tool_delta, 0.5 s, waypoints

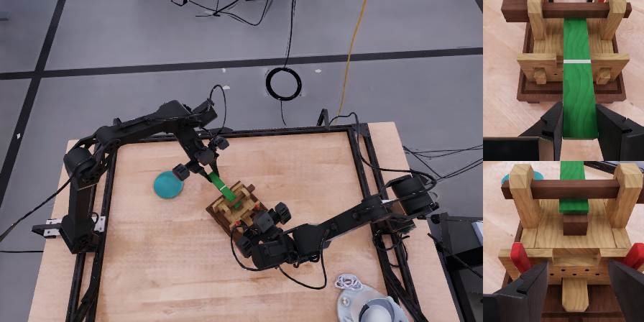R 11 904 260, -58 51 64, 75 1 67, 43. L -98 870 379, 44 74 -50, -75 -1 -66, 23. Camera 996, -1 90 44, 100 1 0

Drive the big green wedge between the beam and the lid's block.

R500500500500500500501 L521500523500500500488
